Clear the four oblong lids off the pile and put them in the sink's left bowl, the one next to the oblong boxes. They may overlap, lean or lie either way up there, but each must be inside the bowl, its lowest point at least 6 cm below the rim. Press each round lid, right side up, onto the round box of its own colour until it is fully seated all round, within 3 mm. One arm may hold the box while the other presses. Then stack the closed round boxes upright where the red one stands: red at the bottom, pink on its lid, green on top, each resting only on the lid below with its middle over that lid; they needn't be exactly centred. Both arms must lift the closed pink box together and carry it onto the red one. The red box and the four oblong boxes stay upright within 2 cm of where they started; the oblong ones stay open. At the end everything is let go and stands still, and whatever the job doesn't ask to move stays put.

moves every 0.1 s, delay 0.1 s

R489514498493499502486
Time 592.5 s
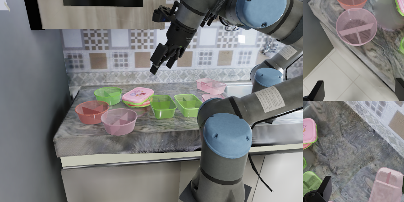C524 R573521554463588529559499581088 L506547418461587529560500580087

R478527496486498504486
R468540495482498505479
R466541494483499505492
R463544493483500505489
R463544493483501505500
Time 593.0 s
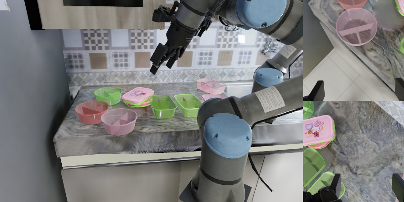C524 R562535552456590509556520580067 L506547418461587529560500580087

R461546493483502505495
R461546493483502505500
R460546493483502506500
R461545493484502506500
R460545494484502506500
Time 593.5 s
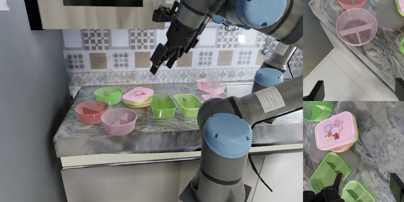C524 R543555548449585486555545570062 L506547418461587529560500580087

R460545494484502505500
R459545495483502506500
R460544494483502507500
R460543495483502507500
R461542496484502507500
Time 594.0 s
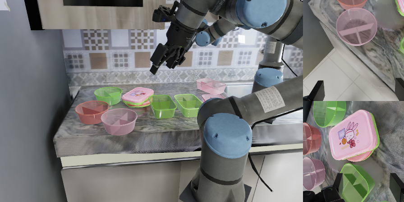C524 R525575545440573467551567554062 L506547418461587529560500580087

R461541497485501507500
R462540497485501508500
R465539497486501508500
R468539497488501507500
R474538497491501505500
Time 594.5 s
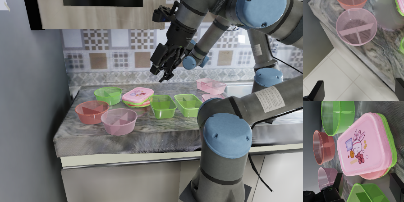C524 R507594543432555453543583535062 L506547418461587529560500580087

R479537495494500504500
R489523496497500502500
R495510498
hold
hold
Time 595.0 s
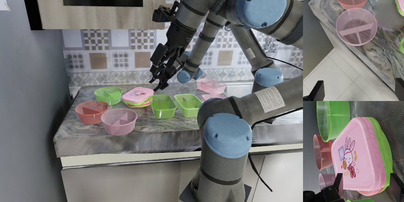C524 R501605542429549449540587528062 L506547418461587529560500580087

R499508499
R498517498
R496522497
R495520497
R493513495
R491508494
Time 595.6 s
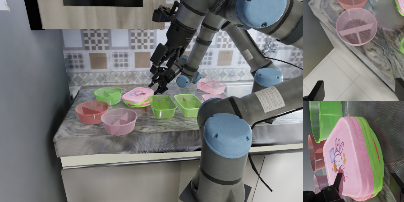C524 R499612541429549449540587528062 L506547418461587529560500580087

R489503493
R489501493
R491500493
R491501494
R495501497
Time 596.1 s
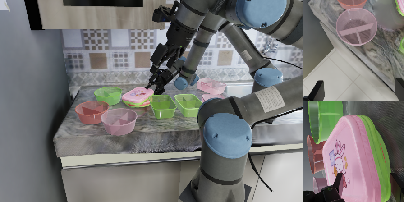C524 R495613538429549449540587528062 L506547418461587529560500580087

R497501499
hold
hold
R500495500
R500489500
R501487500
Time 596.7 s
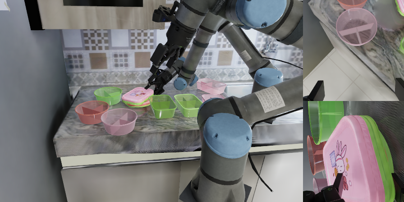C524 R494613537429549449540587528062 L506547418461587529560500580087

R502490501
R503493502500501500460
R504494503500501500460
R505495503500501500460
R504495503500500500460
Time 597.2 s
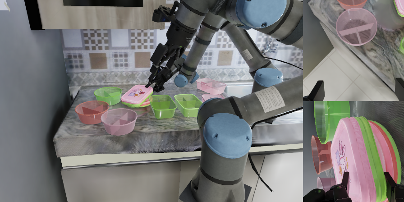C524 R495608538429549450540587528041 L506547418461587529560500580087

R502494501497500505464
R499491499493500509464
R496485498492500510465
R494479497494500508470
R491473494496500506472
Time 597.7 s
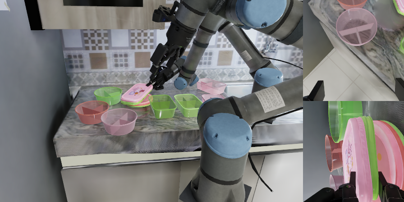C524 R495603537425538446531592522027 L506547418461587529560500580087

R488470492497500504474
R488468491498500502476
R489467493500500501476
R494474496500500500476
R497480498
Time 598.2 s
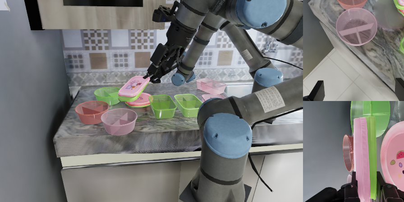C524 R490590534423533445527594518024 L506547418461587529560500580087

R500490500
R500495500
hold
hold
R512483501500503501490
R524467502499506502490
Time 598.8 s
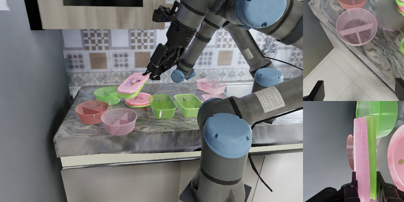C524 R490586534423533445527594518024 L506547418461587529560500580087

R536454502498510503490
R538455500497512502490
R542456499498513502490
R545458499499513501490
R550463500500512501490
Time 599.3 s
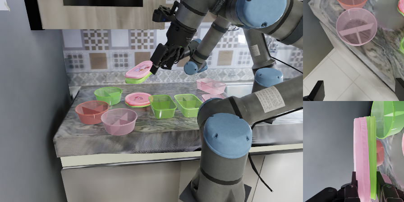C524 R506567534414529458526596511024 L506547418461587529560500580087

R553466501501512500490
R557473503502511499490
R559478505503511497490
R561487508504509496490
R562491509506509495490
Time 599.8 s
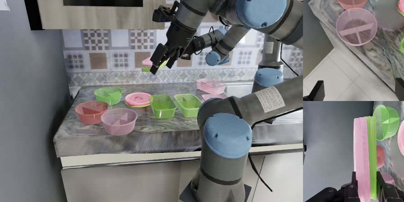C524 R532553535408531474530595509024 L506547418461587529560500580087

R563497511506507495490
R563499511506507494490
R563504512506506494490
R563505511507506494490
R563508511507506494490
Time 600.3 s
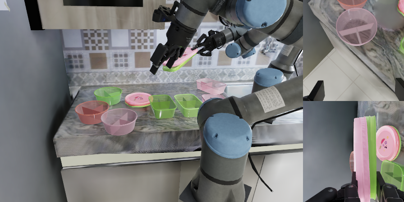C524 R560552541409541488539591514024 L506547418461587529560500580087

R563508511506507494490
R563510511506507495490
R562510512506508496490
R562511511507508496490
R562510510507509496490
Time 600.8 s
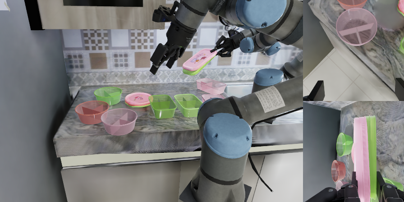C524 R589556547413548503548586518024 L506547418461587529560500580087

R563510508506510497490
R563507508506511499490
R563507507506513501490
R563506506506514502490
R563507504505516503490
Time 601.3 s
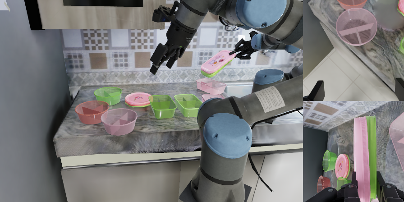C524 R618560550416549523553583517024 L506547418461587529560500580087

R564507503504516504490
R563510501503517505490
R562512500502516506490
R559519499501515507490
R558524498499513508490
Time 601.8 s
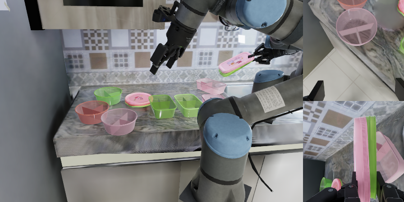C524 R647565552422542546550586508024 L506547418461587529560500580087

R551535497496509507490
R545541497494505506490
R533550497492500504490
R527554497491497503490
R518557497490493501490
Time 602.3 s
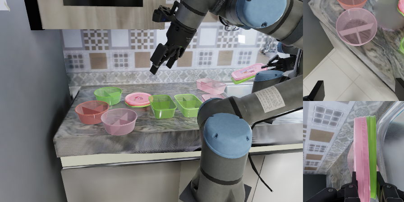C524 R667582551423538551542590496024 L506547418461587529560500580087

R515557498491492500490
R509556498491492499490
R506555499491492498490
R502553499491493496490
R500552500492493495490
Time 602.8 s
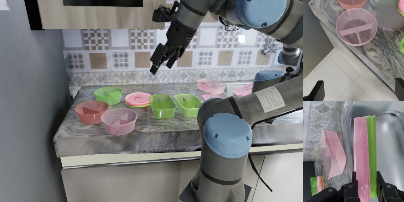C524 R673608550418546535545589488024 L506547418461587529560500580087

R498549500493495494490
R496547500494496494490
R495543499495497493490
R494541499495498493490
R498533499495499488539
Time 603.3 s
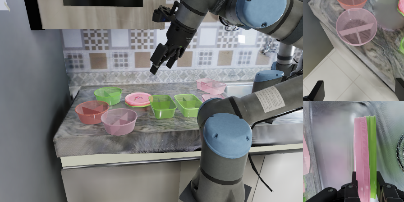C524 R672629551422557525555582484024 L506547418461587529560500580087

R503527498494500484539
R506532496492500478537
R506540496491500475530
R504549497491500472517
R504553497491500471505
